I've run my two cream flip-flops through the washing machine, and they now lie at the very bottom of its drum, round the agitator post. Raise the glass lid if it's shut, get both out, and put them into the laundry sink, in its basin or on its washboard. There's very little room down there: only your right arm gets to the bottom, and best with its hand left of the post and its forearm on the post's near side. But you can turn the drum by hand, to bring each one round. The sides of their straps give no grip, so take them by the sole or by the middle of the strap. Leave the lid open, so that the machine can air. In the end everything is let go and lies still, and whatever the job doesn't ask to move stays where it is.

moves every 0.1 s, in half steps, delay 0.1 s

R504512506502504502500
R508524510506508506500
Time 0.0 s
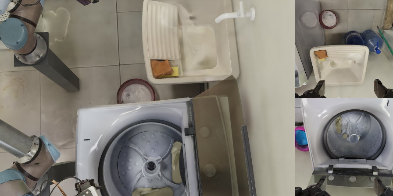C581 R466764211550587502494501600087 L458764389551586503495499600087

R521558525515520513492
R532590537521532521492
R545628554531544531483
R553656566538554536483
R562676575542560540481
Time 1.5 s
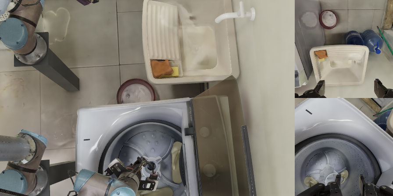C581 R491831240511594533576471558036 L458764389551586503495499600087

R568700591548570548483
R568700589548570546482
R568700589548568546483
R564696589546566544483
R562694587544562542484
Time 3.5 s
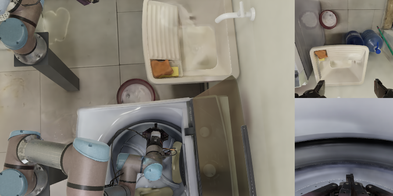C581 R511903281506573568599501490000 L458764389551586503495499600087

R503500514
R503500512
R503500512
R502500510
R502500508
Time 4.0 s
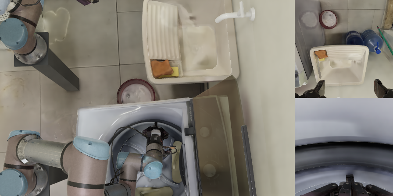C581 R511903283506573568599501490000 L458764389551586503495499600087

R502500506
R502500506
R502500504
R502500504
R502500504
R502500504
R502500504
R502500504
R502500504
R502498504
R502498504
R502498508
R502498510
R498498510
R494498510500496500500
R488498511500494500500
R484498509502492500500
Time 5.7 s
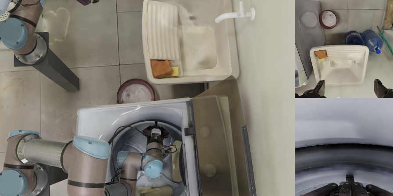C581 R512903284506574567599501490000 L458764389551586503495499600087

R474498509502486500500
R466498510502484500500
R454498508502478500500
R444498507502474500500
R434498505500470500500
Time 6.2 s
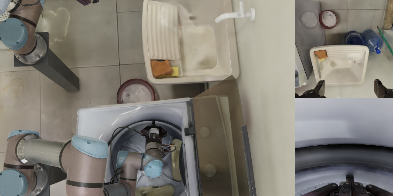C581 R508903284502573568600500497000 L458764389551586503495499600087

R426498501500466500500
R422498498500462500500
R418498494500460500500
R415498490502460500500
R415498486502458500500
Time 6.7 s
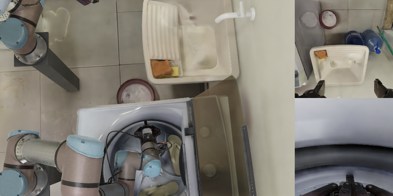C581 R498903284490574567599500515000 L458764389551586503495499600087

R415496480502458500500
R415496478502458502500
R417496472500458502500
R419498470500460502500
R420498466500460502500
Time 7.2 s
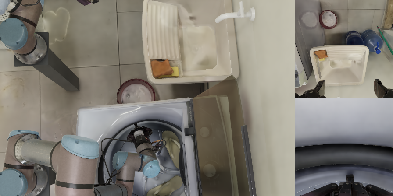C581 R485903280476573563593500536000 L458764389551586503495499600087

R422498464500460500500
R424498459502458500500
R424498455502458502500
R426498451502458502500
R428498449500460502500
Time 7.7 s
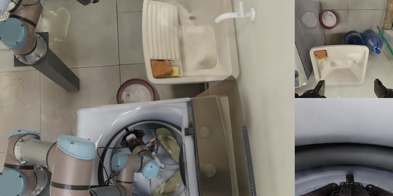C581 R475903274463574557584500555000 L458764389551586503495499600087

R434498449500460502500
R438498449500462502500
R444498451500464502500
R448498452500468502500
R454498456500470502500
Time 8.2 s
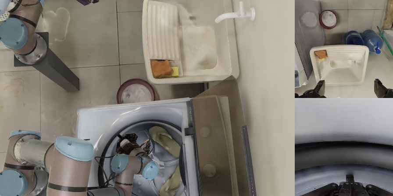C581 R465903267452574548571500571000 L458764389551586503495499600087

R458498460500474502500
R464498464500476502500
R468498467500480502500
R475498475500484502500
R479498481500488502500
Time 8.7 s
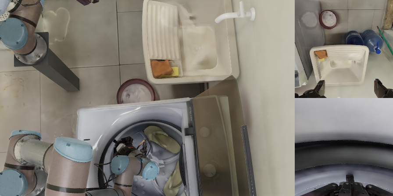C581 R460903261446574541561500579000 L458764389551586503495499600087

R483498485502490502500
R483498487502492502500
R493498486502494502500
R503498486
R521498479
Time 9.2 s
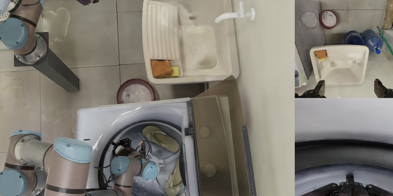C581 R459903258444573539557500582000 L458764389551586503495499600087

R539500472
R539502474
R531500481
R519500487
R510500494
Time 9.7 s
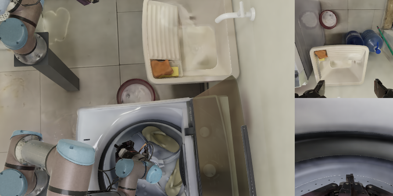C581 R462903255443573538556500583000 L458764389551586503495499600087

R506500496
R504500498
hold
hold
hold
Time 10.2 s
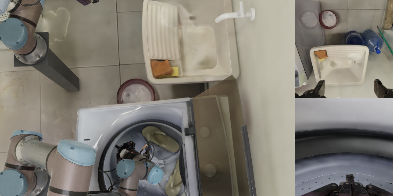C581 R463903254443573538556500583000 L458764389551586503495499600087

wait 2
R509502512500508500500
R519502523500516500500
R549502554498540500500
R576500581498562500500
R611500599500584500500
R639498610500600500500
R655498603502606500500
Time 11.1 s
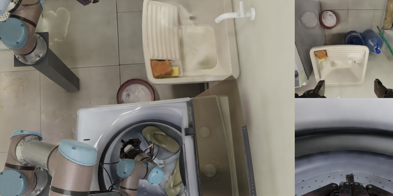C581 R470903261451573547570501571000 L458764389551586503495499600087

R664498591502608500500
R662496575502602500500
R657496559502596500500
R632496550502580502500
R608496545502564502500
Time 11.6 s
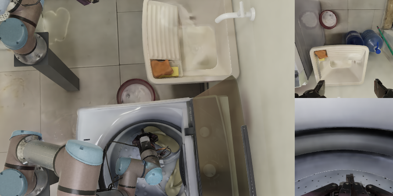C581 R497903275487574566598500519000 L458764389551586503495499600087

R572496541502544502500
R546496536502526500500
R523498531502514500500
R511498528502506500500
R505498524
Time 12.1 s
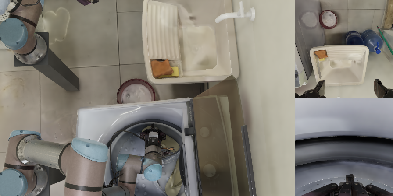C581 R508903281502573568600501497000 L458764389551586503495499600087

R503498522
R501498518
R501500516
R501498516
R501498516
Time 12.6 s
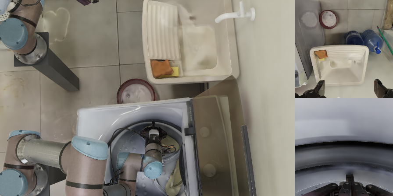C581 R508903283502573568600501496000 L458764389551586503495499600087

R495498514
R491498512500496498500
R486498511500494498500
R480498509500492500500
R470498509500486500500
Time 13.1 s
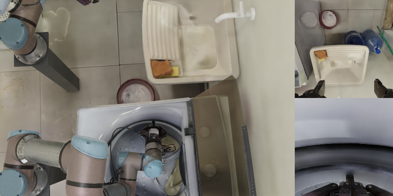C581 R508903284502573568600500496000 L458764389551586503495499600087

R460498508502484502500
R450498506502478502500
R442498505502474502500
R434498503502470500500
R426498499500466500500
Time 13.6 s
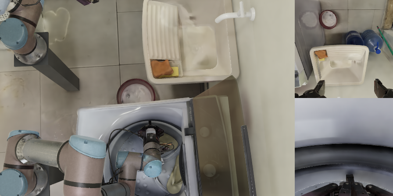C581 R504903284497573568600500504000 L458764389551586503495499600087

R422498494500464500500
R417498490500462500500
R415498486502460502500
R415498482502460502500
R415498478502460502500
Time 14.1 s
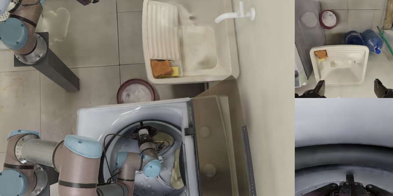C581 R492903282484574566597500524000 L458764389551586503495499600087

R415496474500460502500
R417496470500460502500
R418496468500458502500
R420496464502458502500
R422498462502458502500
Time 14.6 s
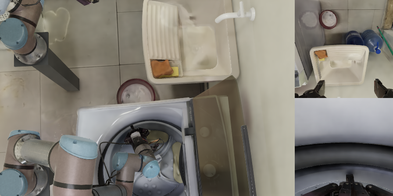C581 R481903278470574561590500544000 L458764389551586503495499600087

R424498457502460502500
R426498455500460502500
R430498453500462500500
R434498453500462500500
R440498455500466502500
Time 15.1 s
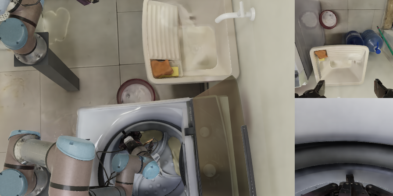C581 R471903271458573553579500562000 L458764389551586503495499600087

R446498456500468502500
R452498460500472502500
R456496464500474502500
R462496468500478502500
R467496472502480502500
